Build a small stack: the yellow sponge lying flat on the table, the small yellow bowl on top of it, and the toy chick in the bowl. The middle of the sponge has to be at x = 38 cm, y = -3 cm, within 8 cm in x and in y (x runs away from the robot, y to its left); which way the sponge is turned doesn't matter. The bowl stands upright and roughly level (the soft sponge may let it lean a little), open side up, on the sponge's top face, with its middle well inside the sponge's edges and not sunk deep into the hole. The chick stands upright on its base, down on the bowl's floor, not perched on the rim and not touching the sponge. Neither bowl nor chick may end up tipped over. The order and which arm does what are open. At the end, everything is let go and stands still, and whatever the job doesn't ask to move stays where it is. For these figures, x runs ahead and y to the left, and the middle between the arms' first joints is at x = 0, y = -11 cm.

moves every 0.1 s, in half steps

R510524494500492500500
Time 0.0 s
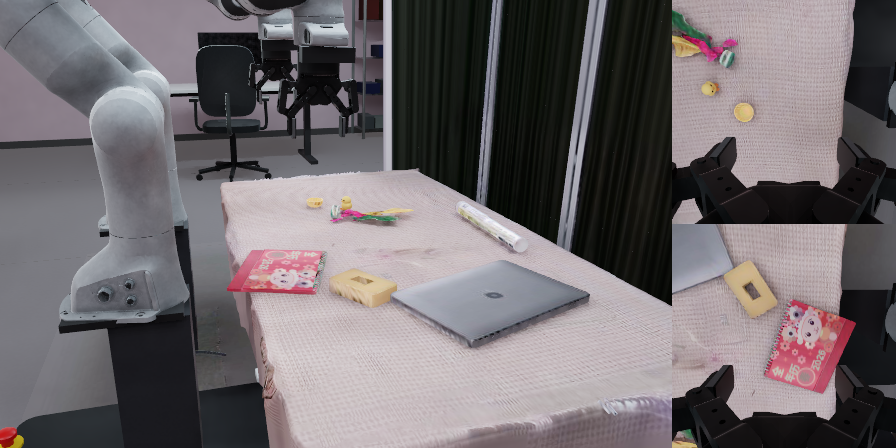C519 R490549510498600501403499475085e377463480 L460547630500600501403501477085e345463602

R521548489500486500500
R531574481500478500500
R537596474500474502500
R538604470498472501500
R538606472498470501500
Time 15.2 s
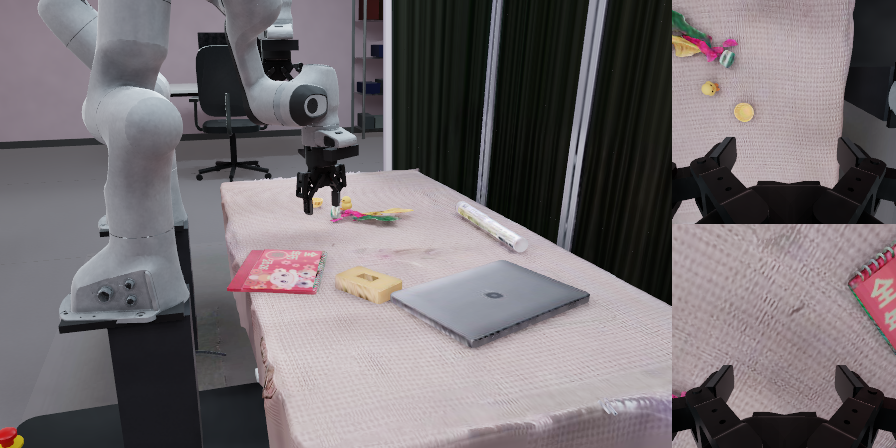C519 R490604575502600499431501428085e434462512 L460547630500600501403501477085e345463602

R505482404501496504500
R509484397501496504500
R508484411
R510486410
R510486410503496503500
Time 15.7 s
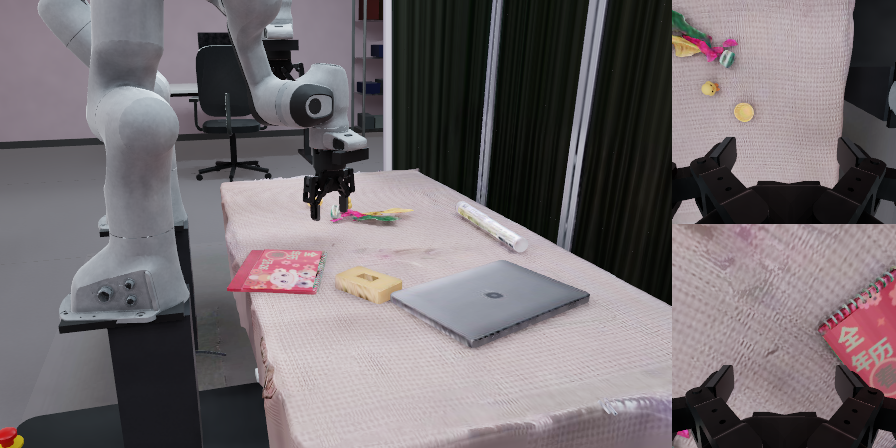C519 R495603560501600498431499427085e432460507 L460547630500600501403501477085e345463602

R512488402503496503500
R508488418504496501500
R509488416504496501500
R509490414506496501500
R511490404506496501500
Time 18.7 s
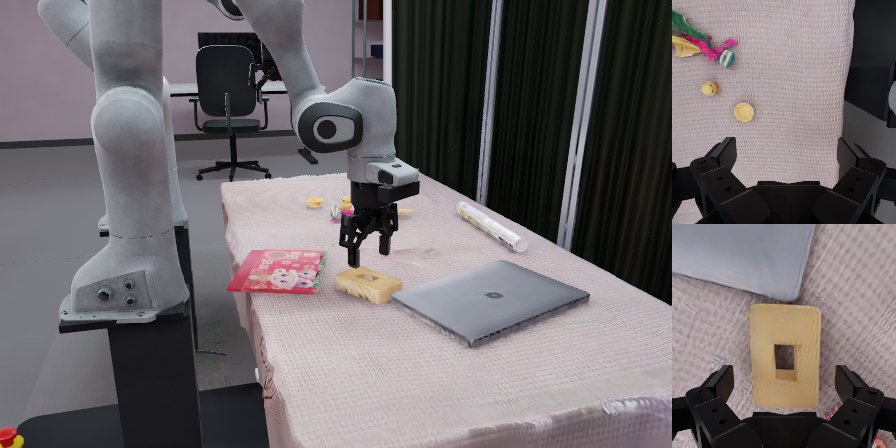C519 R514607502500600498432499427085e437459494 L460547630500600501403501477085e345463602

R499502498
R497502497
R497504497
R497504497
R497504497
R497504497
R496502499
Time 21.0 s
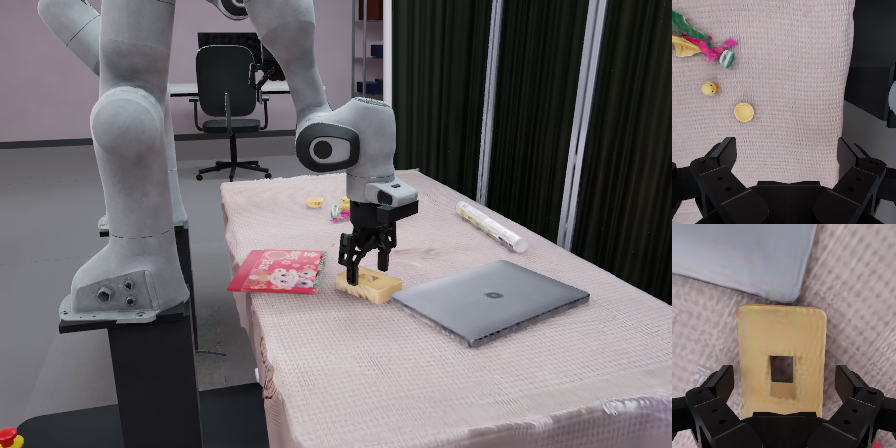C519 R513615501500600500433500426085e445463496 L460547630500600501403501477085e345463602

R503516505
R501510504
R503504505
R503502505
R503500503
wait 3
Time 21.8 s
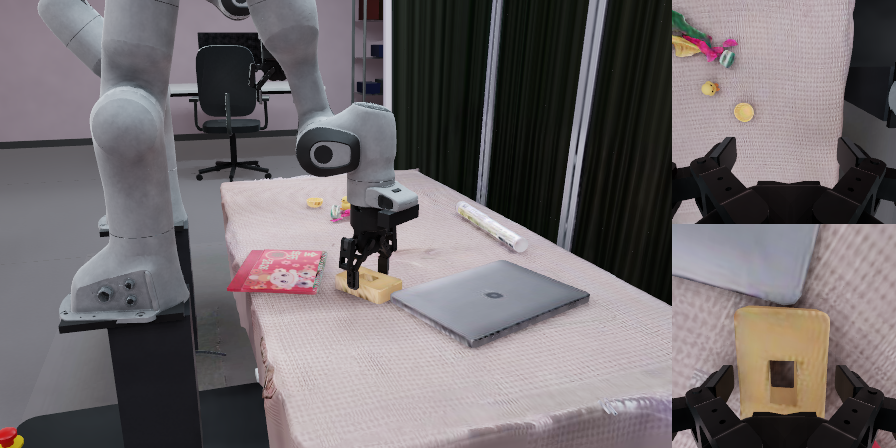C519 R514617501500600500433500426085e447464497 L460547630500600501403501477085e345463602

R501500504
R501500504
hold
hold
hold
hold
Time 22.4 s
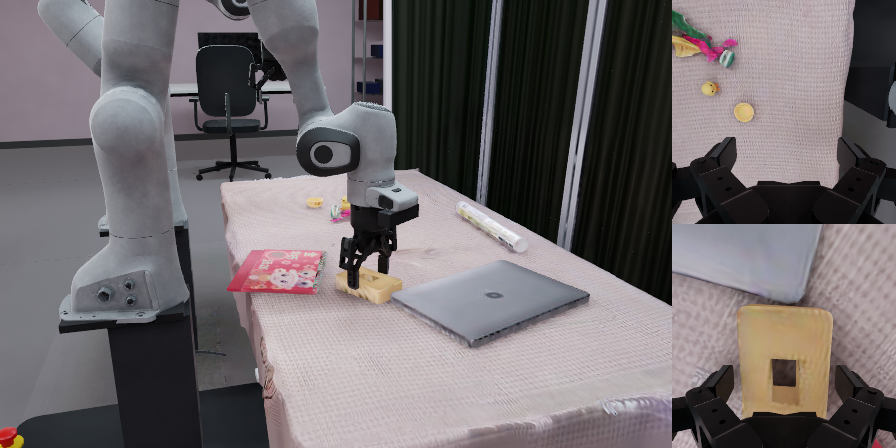C519 R514617502500600500433500426085e447464497 L460547630500600501403501477085e345463602

R500500500500500500477
R500500500500500500477
R500500500500500500481
R500500500500500500490
hold
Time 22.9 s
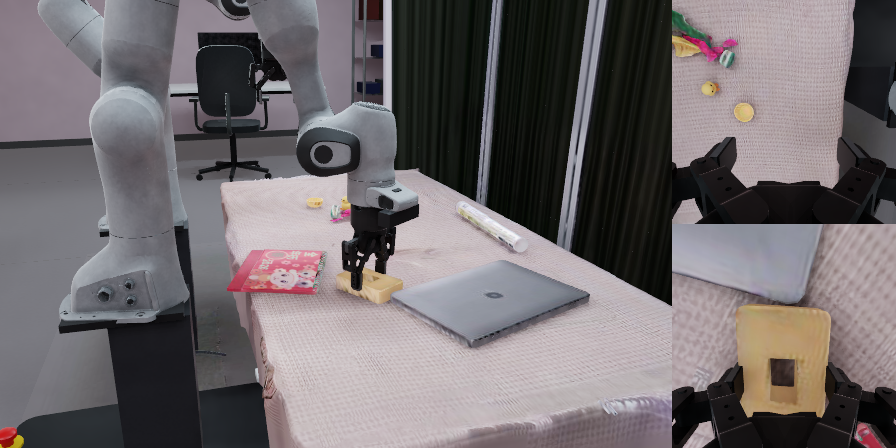C519 R514617502500600500433500426063e447463497 L460547630500600501403501477085e345463602

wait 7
R495492505
R489482510
R487470511
R483460512
R480450514
R474444512
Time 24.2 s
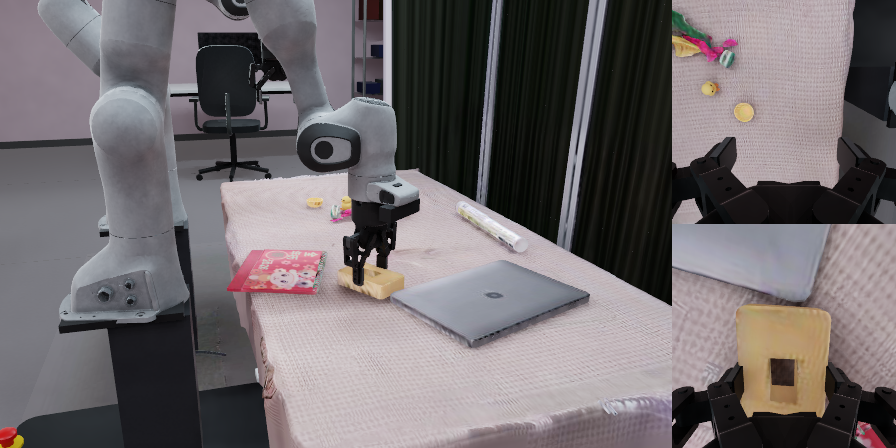C519 R515615503501600501434501425063e445463496 L460547630500600501403501477085e345463602

R471454509
R472464505
R473476502
R473484500497504503500
R476488498497504503500
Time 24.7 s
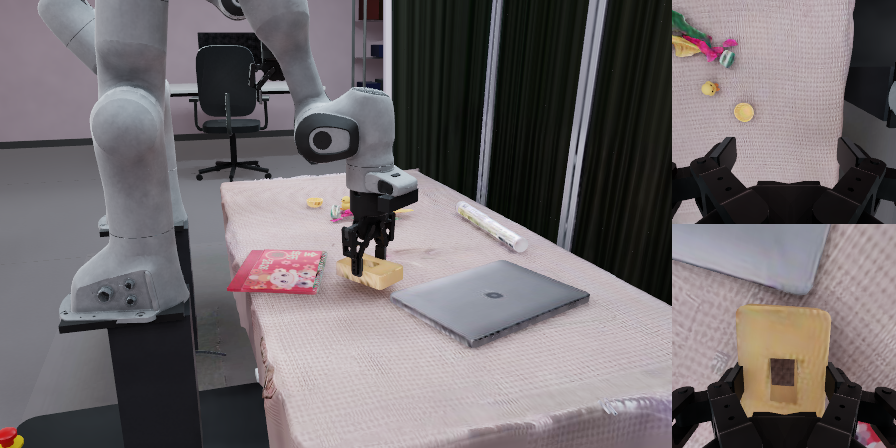C519 R514611504501600502434502425063e441461495 L460547630500600501403501477085e345463602

R476488498495504503500
R478488499495504503500
R478486499
R480486499
R480486497
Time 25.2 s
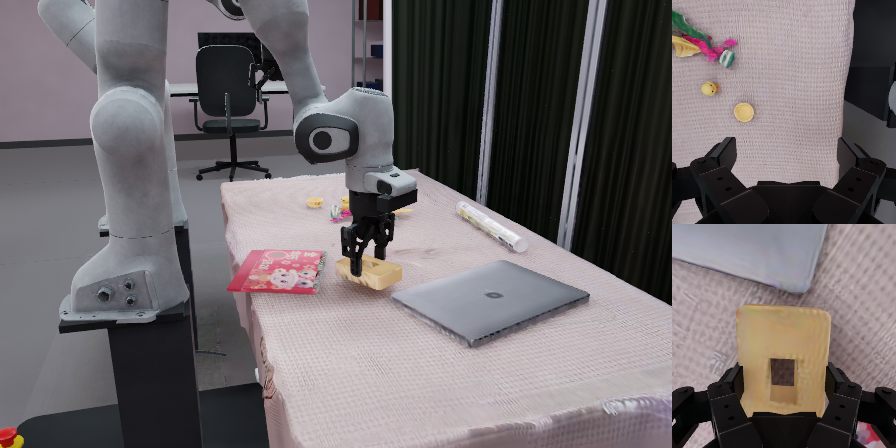C519 R514611504501600501434502425063e441461495 L460547630500600501403501477085e345463602

R480486497
R480486497
R480486497
R480486497
R482486498
R486490499
R492492500
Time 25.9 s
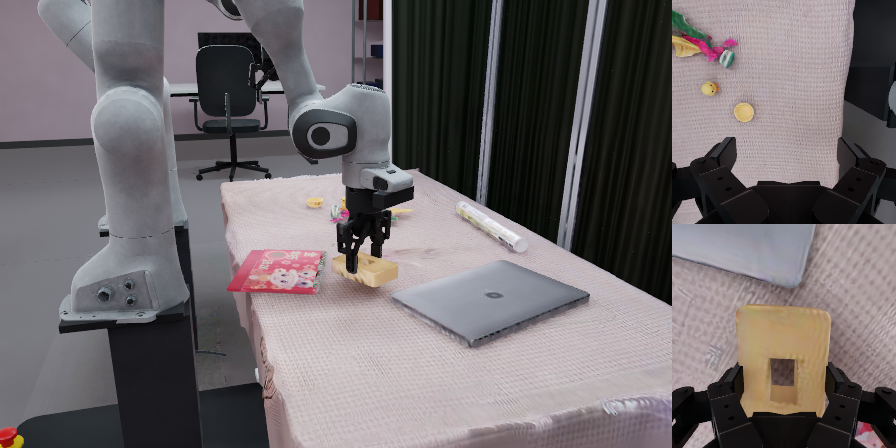C519 R511609504500600500433500426063e438460495 L460547630500600501403501477085e345463602

R496498499
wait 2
R502504499
R502504499
R502504500
R502504500
R502504500
R502504500
R502504499
R496490517
R489476534
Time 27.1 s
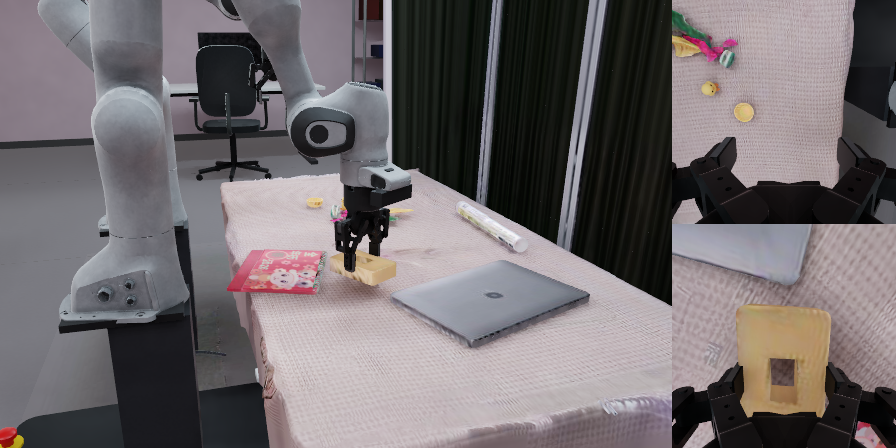C519 R510609505500600500433500426063e437459495 L460547630500600501403501477085e345463602

R481468561
R474466580
R471468585
R467478591
R465486590
